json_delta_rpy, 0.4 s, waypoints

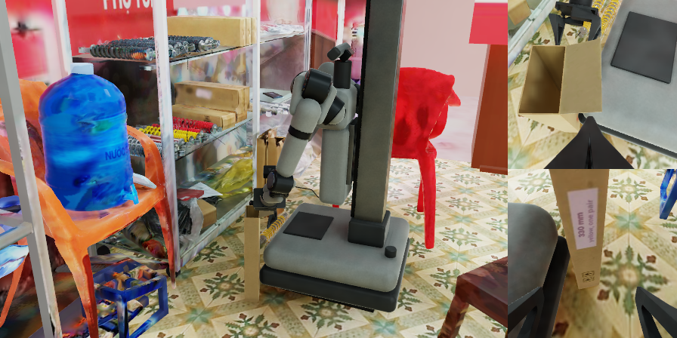R 261 84 216, -10 87 -48, 99 11 -1, 77. L 144 276 397, 25 -72 -65, -94 -33 1, 0. Camera -362 1679 1071, 35 -87 -34, -93 -37 0

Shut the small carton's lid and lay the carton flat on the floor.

{"right": {"position": {"x": -12.6, "y": 70.2, "z": 23.2}, "rotation": {"roll": 11.5, "pitch": 1.0, "yaw": 2.4}, "grip": 0.93}, "left": {"position": {"x": 0.1, "y": 0.1, "z": -0.1}, "rotation": {"roll": -0.1, "pitch": 0.1, "yaw": 0.1}}}
